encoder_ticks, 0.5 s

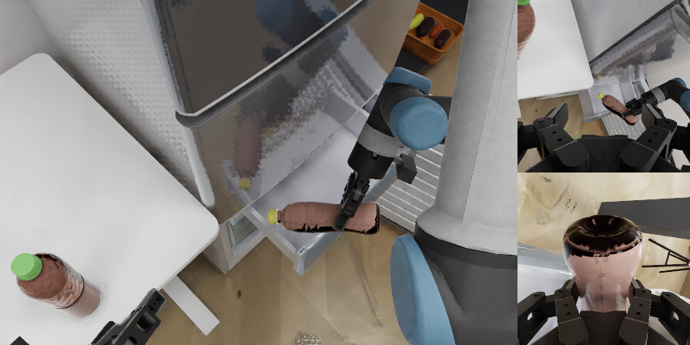R joints -230 -41 134 -143 -73 101, 303 -290 -69, -17 65 -74, -32 67 67, 52. L joints -204 -68 157 -225 -121 -30, 356 98 217, 35 -72 -59, -28 -69 67, 85. Camera 187 59 757, 33 -33 -89, -71 -71 0
-568,1578,3572,422,1215,3197,52,-273,1273,3836,-517,667,1708,85

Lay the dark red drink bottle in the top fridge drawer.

-645,1591,3460,326,1098,3256,13,-274,1274,3836,-517,667,1708,85
